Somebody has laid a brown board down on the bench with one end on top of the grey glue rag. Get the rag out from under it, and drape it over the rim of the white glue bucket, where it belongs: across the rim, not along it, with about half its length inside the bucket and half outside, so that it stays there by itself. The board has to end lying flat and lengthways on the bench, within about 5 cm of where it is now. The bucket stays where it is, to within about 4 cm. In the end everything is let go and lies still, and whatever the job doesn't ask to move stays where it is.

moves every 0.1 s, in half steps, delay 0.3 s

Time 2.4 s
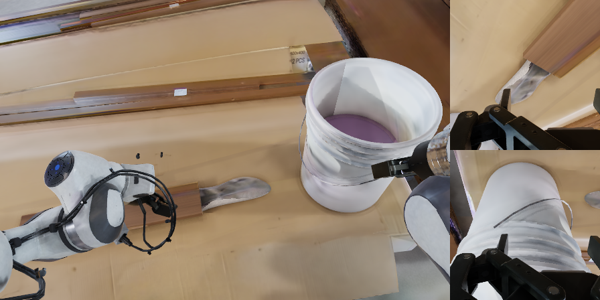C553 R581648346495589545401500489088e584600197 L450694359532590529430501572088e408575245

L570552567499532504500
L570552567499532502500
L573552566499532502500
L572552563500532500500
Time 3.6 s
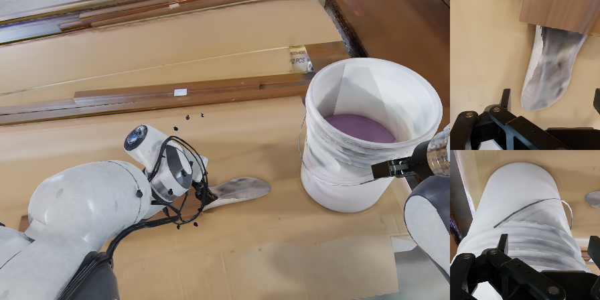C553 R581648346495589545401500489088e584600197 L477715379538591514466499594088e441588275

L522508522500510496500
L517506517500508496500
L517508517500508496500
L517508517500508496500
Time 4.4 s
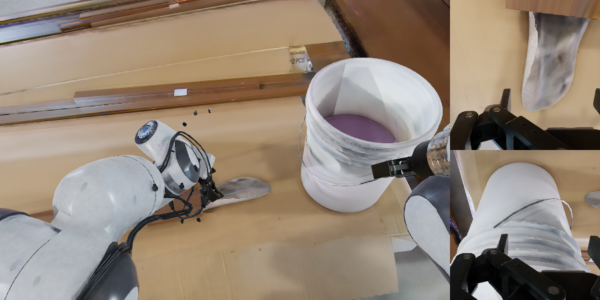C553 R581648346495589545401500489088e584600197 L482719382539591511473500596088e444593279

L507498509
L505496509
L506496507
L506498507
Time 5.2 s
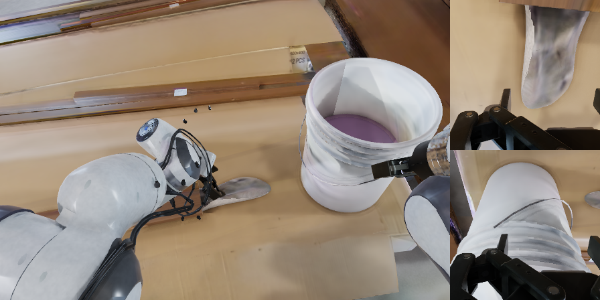C553 R581648346495589545401500489088e584600197 L483719384541591510475500597088e445594281

hold
hold
hold
L497520503
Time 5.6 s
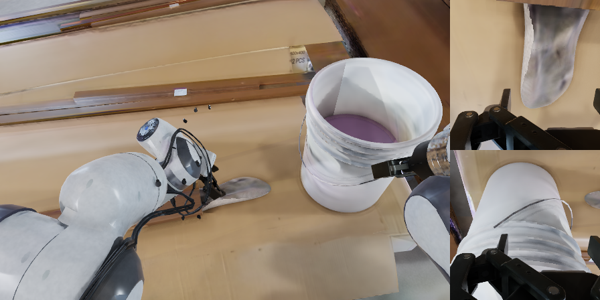C553 R581648346495589545401500489088e584600197 L484719384541591510475501597088e445594282

L494542504
L491566507
L488580513
L490580515
L491572516
L497558514
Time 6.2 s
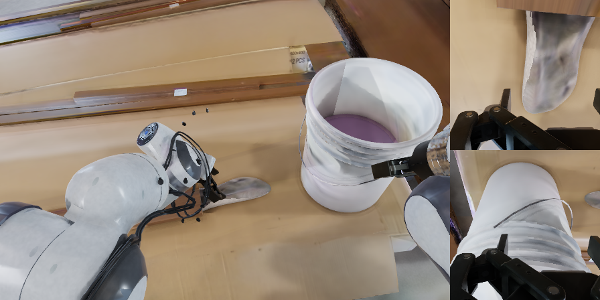C553 R581648346495589545401500489088e584600197 L483724384542590509476502597088e446596284

L497546512
L498530510
L498522510
L497516507
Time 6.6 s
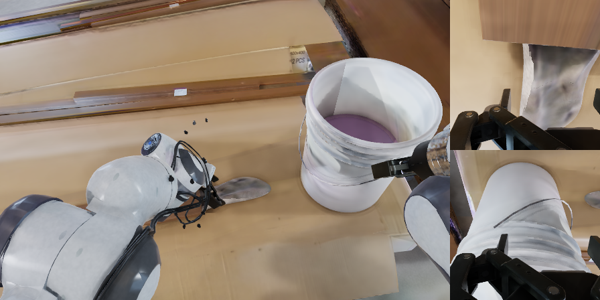C553 R581648346495589545401500489088e584600197 L482735385542590508476502597088e448602289

L497516507
L496512505503498503460
L495508507503498503460
L495504507503498503460
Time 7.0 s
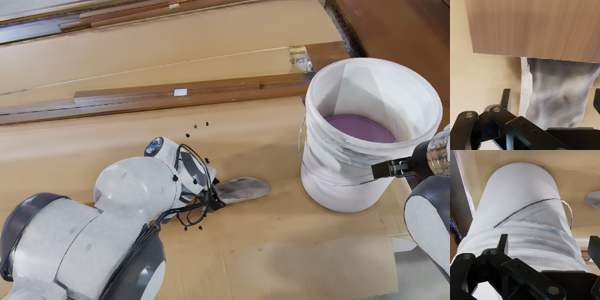C553 R581648346495589545401500489088e584600197 L483739385542590508476502597088e448605291

L496502505504498501460
L497502503504498501460
L497502503503498503460
L497502503
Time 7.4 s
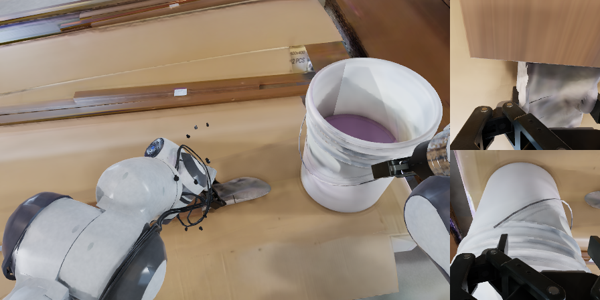C553 R581648346495589545401500489088e584600197 L483740385542590509476502597071e449605291

L497502501
hold
hold
L521494502
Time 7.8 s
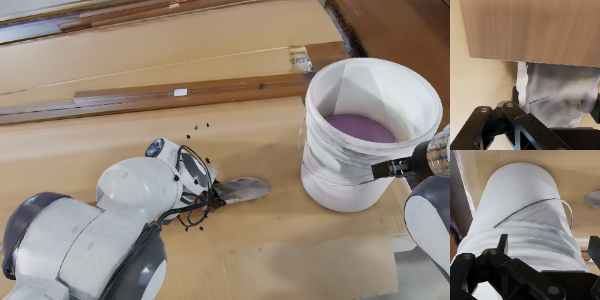C553 R581648346495589545401500489088e584600197 L483740386541590510475501597071e449605292

L544488503
L572480507
L600474510
L588476512
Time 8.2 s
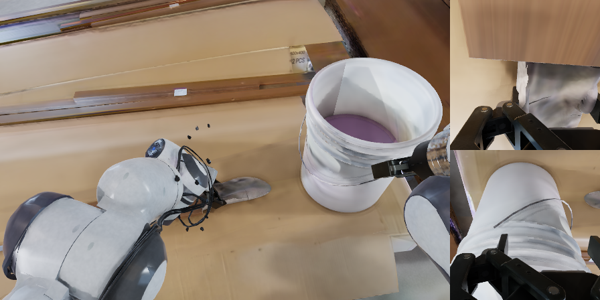C553 R581648346495589545401500489088e584600197 L483740386541591511475500597071e449606291

L587468513
L585462515
L568464512
L566438512499498497490
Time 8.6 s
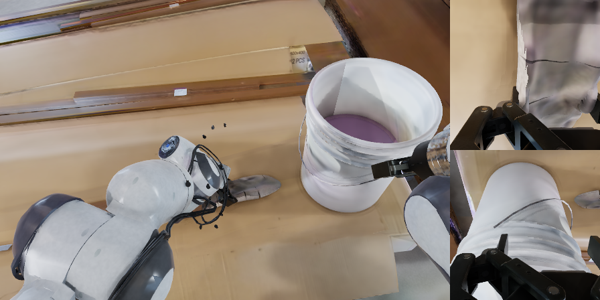C553 R581648346495589545401500489088e584600197 L493738387541591511474500597070e452606290

L564414508500498496490
L553380506500496494490
L548348500499496491490
L539326490500496489490
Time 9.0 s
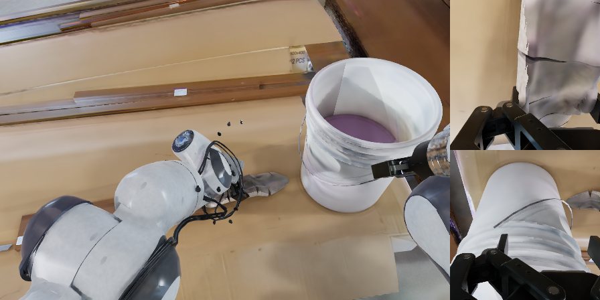C553 R581648346495589545401500489088e584600197 L502733389541590512474499596070e454606289

L525362480497498490490
L515368474497498492490
L505376465493498495490
L507366460493496495490
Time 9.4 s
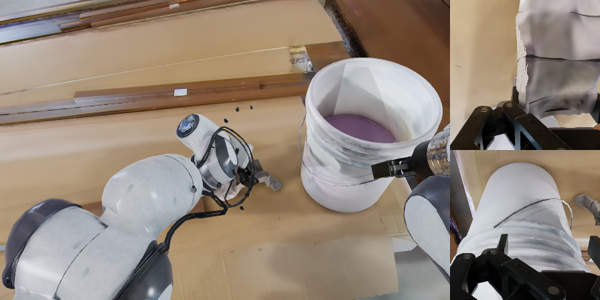C553 R581648346495589545401500489088e584600197 L510716393545588517471497596070e452601285

L512352455496496494490
L514344449496496494490
L514344443496496494490
L513348441494496493490
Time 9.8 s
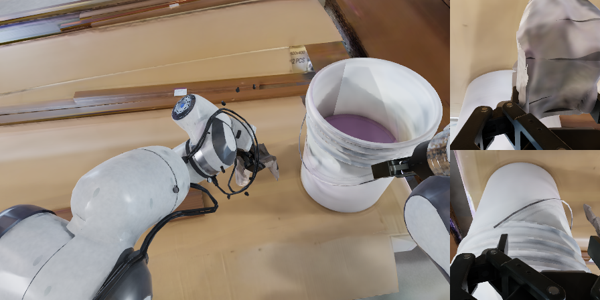C553 R581648346495589545401500489088e584600197 L514697393548585519469497595070e448594279

L510352442494496493490
L510356444494496493490
L509356445496496494490
L510356448496496494490
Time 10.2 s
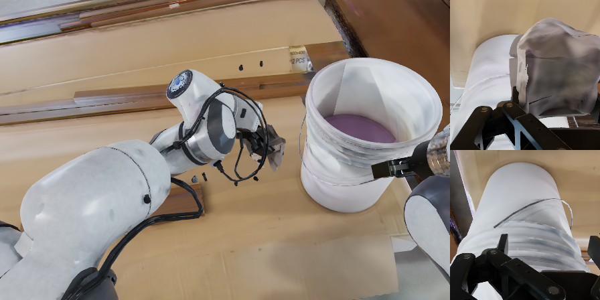C553 R581648346495589545401500489088e584600197 L519674390552583522466497594070e442587271

L513354451496496494490
L514354454496496494490
L514354458496496494490
L516356459498494495490
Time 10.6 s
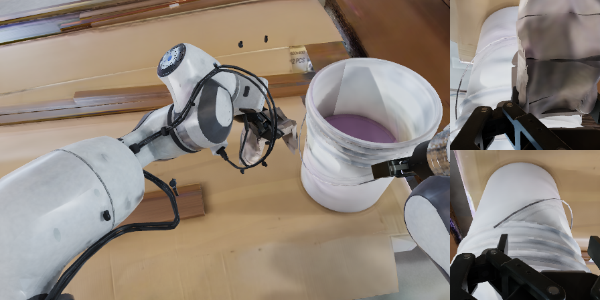C553 R581648346495589545401500489088e584600197 L523652386556579524463497593070e436582265

L515368463498494495490
L517378464497496497490
L511398468496496499490
L507414473496496499490
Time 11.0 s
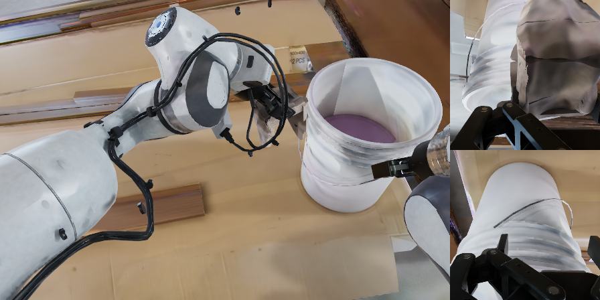C553 R581648346495589545401500489088e584600197 L527630382559576527461498592070e431579260

L503436477
L498454478
L493472480496498505490
L490484481496500505490
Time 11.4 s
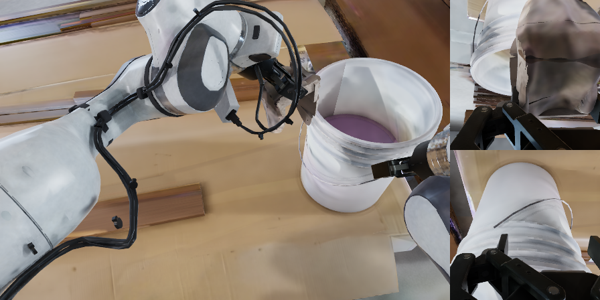C553 R581648346495589545401500489088e584600197 L531614379562573529459499591070e430578258

L490492483496500505490
L488494482494500504490
L488494482494500504490
L490494483494500504490
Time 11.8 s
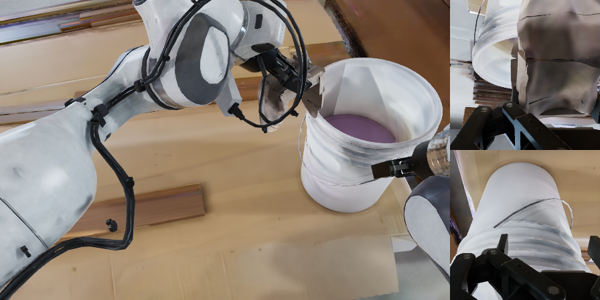C553 R581648346495589545401500489088e584600197 L532610379562573529459499591070e430578258

L488494487
L491494490
L493496495
L496500499
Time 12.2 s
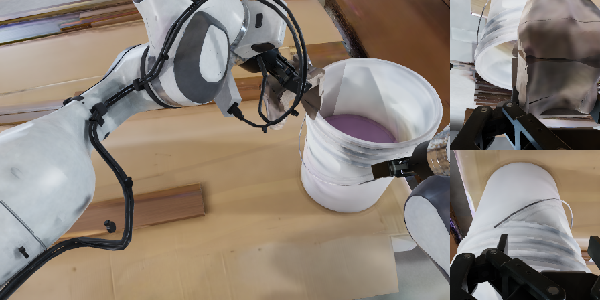C553 R581648346495589545401500489088e584600197 L531610378562574528459500591070e429578258

hold
L500504500
L502504501
L502504501
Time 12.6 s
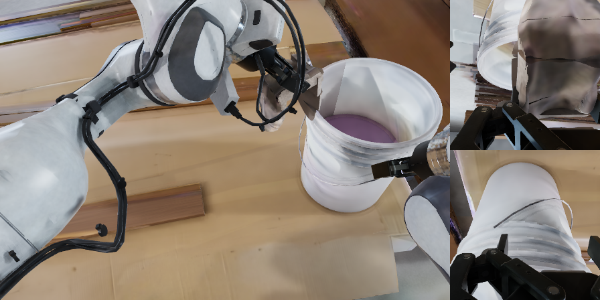C553 R581648346495589545401500489088e584600197 L530609377561574527459501591070e429578257

L500504500
L499504502
L499504502
hold
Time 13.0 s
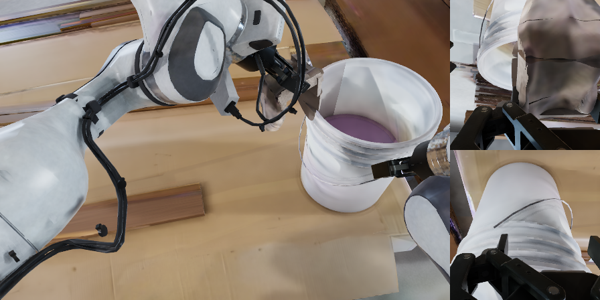C553 R581648346495589545401500489088e584600197 L530609376561574527459501591070e429578257

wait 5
L523502512
L545504522
L572508535
L593508548
L588508548
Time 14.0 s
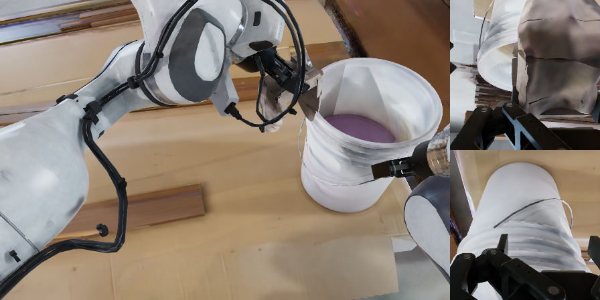C553 R581648346495589545401500489088e584600197 L530610376561575527459501591070e429578258

L588524548499498504490
L582540548495500507490
L566536539494500509490
L548552532491500516490
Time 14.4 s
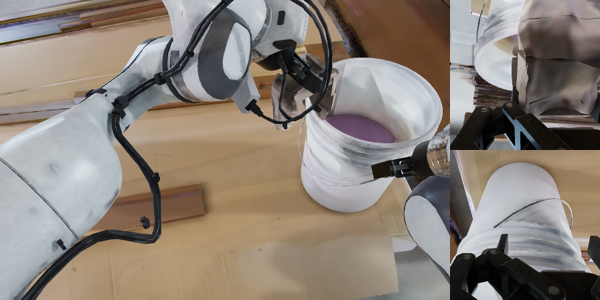C553 R581648346495589545401500489088e584600197 L539612380560575527459500591070e436581262

L531568525489500522490
L518560520490500520490
L509566521489500522490
L505568519491500522490
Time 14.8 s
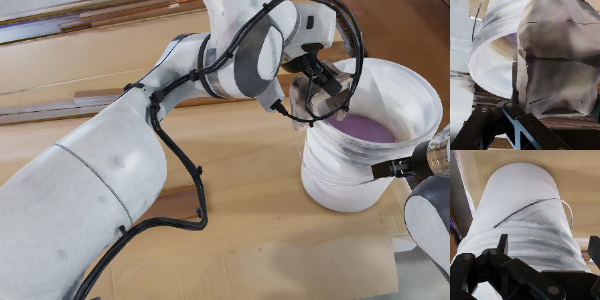C553 R581648346495589545401500489088e584600197 L548620383555580525459500591070e444587268

L501560520492498520490
L503554520494498515490
L501548518494498510490
L500542517495500507490
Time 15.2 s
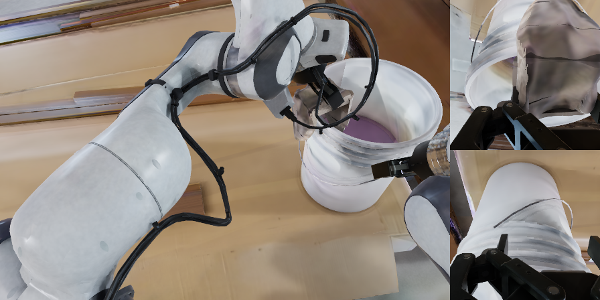C553 R581648346495589545401500489088e584600197 L549631383546587521459500591070e449591272

L499530514496500505490
L499526514
L499522514
L499522513
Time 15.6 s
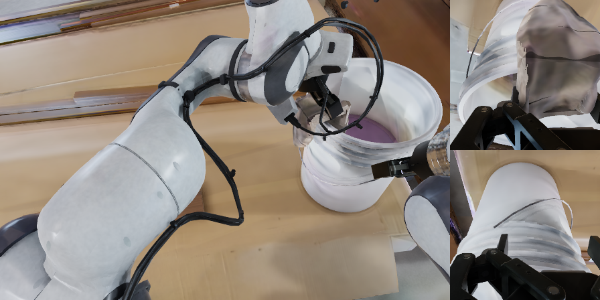C553 R581648346495589545401500489088e584600197 L550638384541589519459500591070e452594274

L499522513
L497522512
L497524512
L497522512
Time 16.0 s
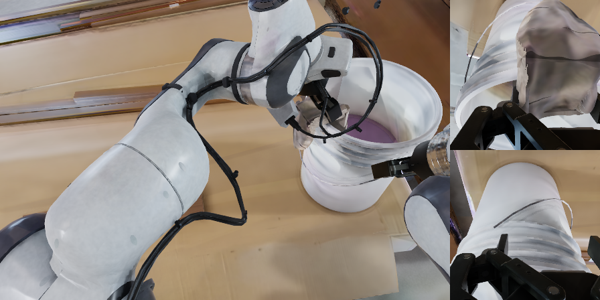C553 R581648346495589545401500489088e584600197 L550641384540590518459500591070e453594275

L500518511
L500512511
L501508509
L503506510
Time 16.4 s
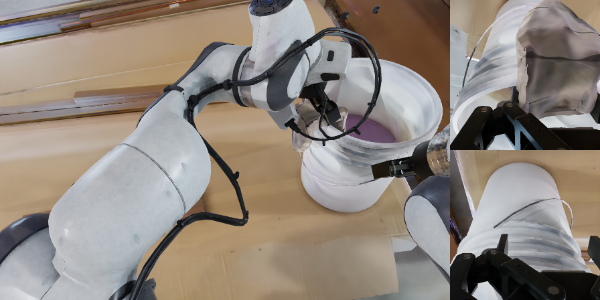C553 R581648346495589545401500489088e584600197 L549643384539590518458500591070e453595275

L503506510
L501506509
L501506507
L500502504
hold
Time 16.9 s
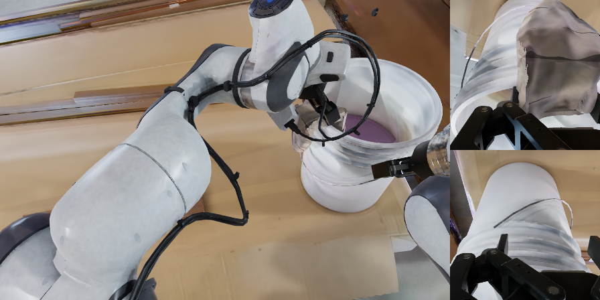C553 R581648346495589545401500489088e584600197 L549644385539590518458500591070e453595275

hold
L503496499
hold
hold
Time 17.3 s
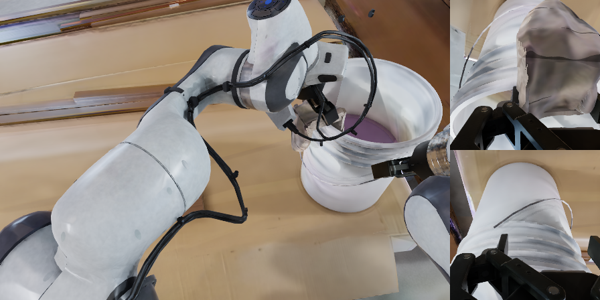C553 R581648346495589545401500489088e584600197 L549645385540590518458500591070e453595276

hold
hold
hold
hold
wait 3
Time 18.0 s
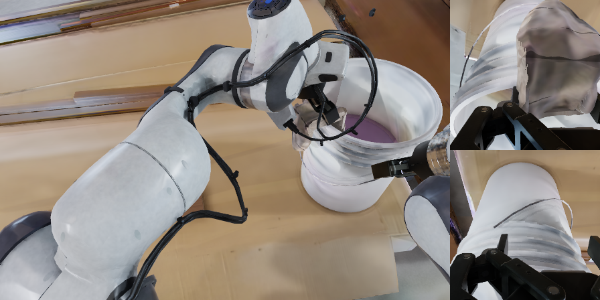C553 R581648346495589545401500489088e584600197 L549644385540590518459500591070e453595276

L500502500500500500519
L500502500500500500519
L500502500500500500519
L500502500500500500512
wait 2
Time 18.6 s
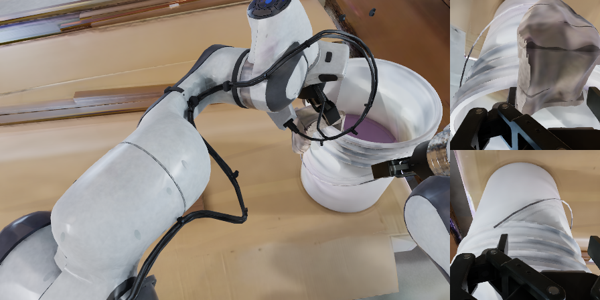C553 R581648346495589545401500489088e584600197 L549644385540590518459500591083e453595276

hold
hold
hold
hold
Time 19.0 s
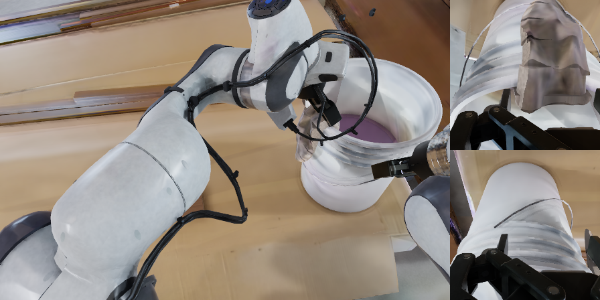C553 R581648346495589545401500489088e584600197 L549644385540590518459500591089e453595276

hold
L494476498
L489452496
L481418493
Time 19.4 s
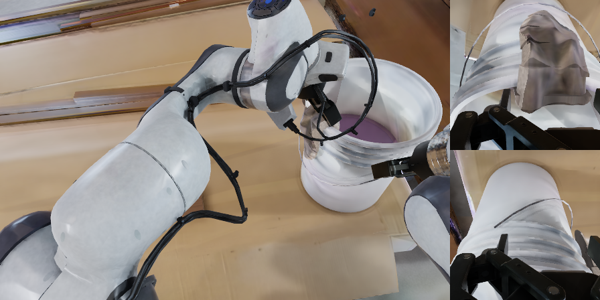C553 R581648346495589545401500489088e584600197 L549644385540590518459500591089e453595276

L473392487
L467388487
L465396486
L470420488499496504500
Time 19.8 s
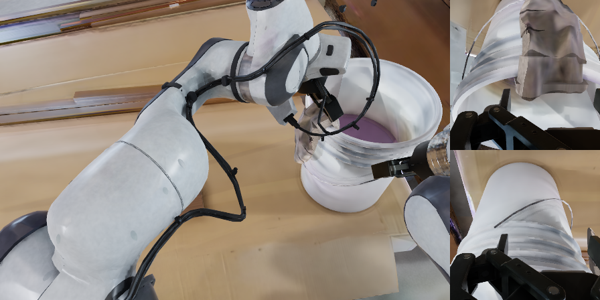C553 R581648346495589545401500489088e584600197 L550639385541589518460500591089e452595276

L478442491497494503500
L485466494497494503500
L489484496497494503500
L492494499499494504500
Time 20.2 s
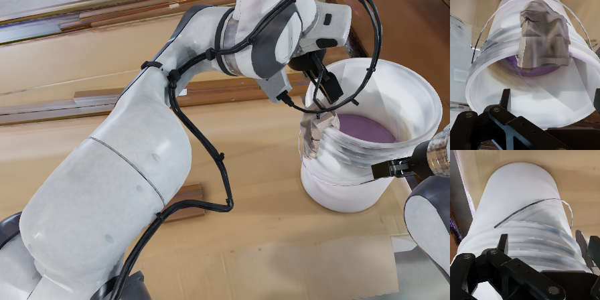C553 R581648346495589545401500489088e584600197 L546624384541589518461500592089e451594276

L492498499
L494498500
L494498500
L496498499
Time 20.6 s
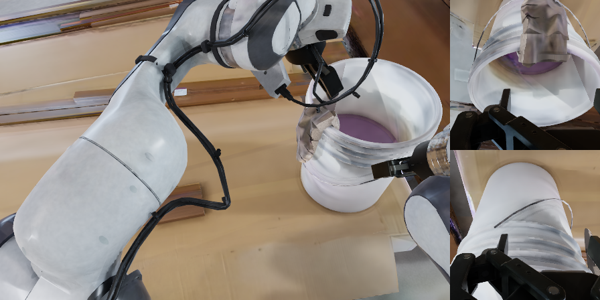C553 R581648346495589545401500489088e584600197 L545621383541589518460500592089e450594277

hold
hold
hold
hold
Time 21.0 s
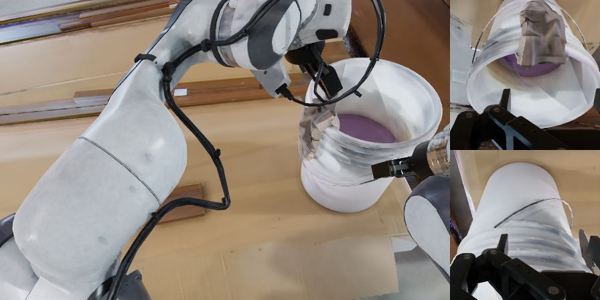C553 R581648346495589545401500489088e584600197 L544621383539590518458500591089e450594277

hold
hold
hold
hold
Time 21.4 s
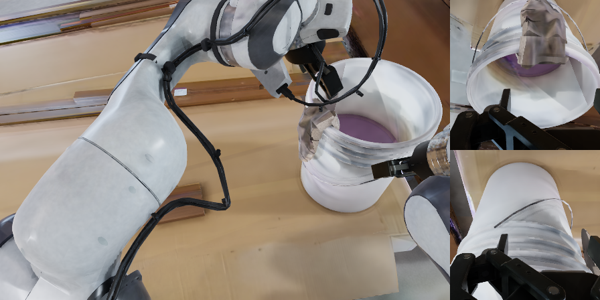C553 R581648346495589545401500489088e584600197 L544621383539590518458500591089e450594277

hold
hold
hold
hold
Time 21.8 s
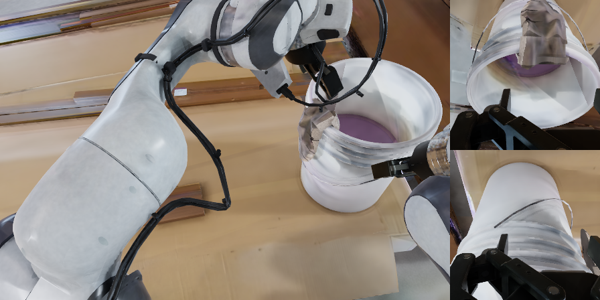C553 R581648346495589545401500489088e584600197 L544621383539590518458500591089e450594277

hold
hold
hold
hold
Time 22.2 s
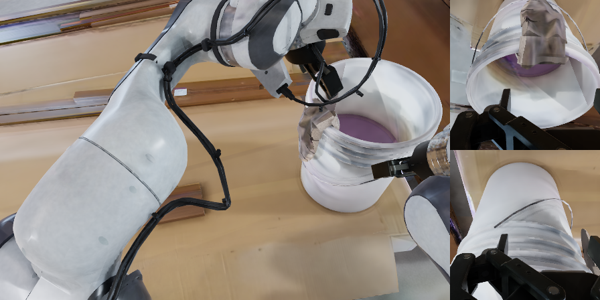C553 R581648346495589545401500489088e584600197 L544621383539590518458500591089e450594277

hold
hold
hold
hold
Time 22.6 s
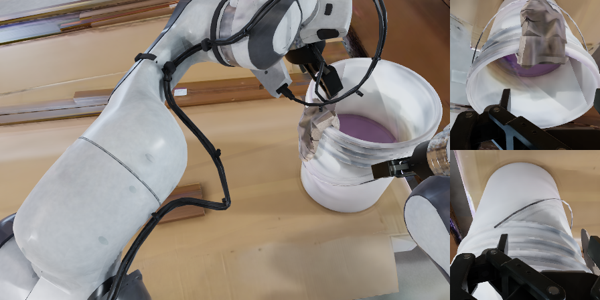C553 R581648346495589545401500489088e584600197 L544621383539590518458500591089e450594277

done
